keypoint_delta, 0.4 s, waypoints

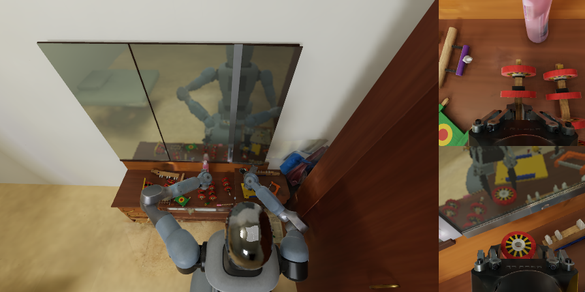R 204 1192 783, 0 70 72, 90 31 -29, 59. L -141 1277 667, -15 95 27, 99 14 4, 12. Camera 1340, 0 75 66, 100 0 0

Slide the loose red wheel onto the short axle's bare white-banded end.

R527471490492486493402486514 L501518495516498500539507498
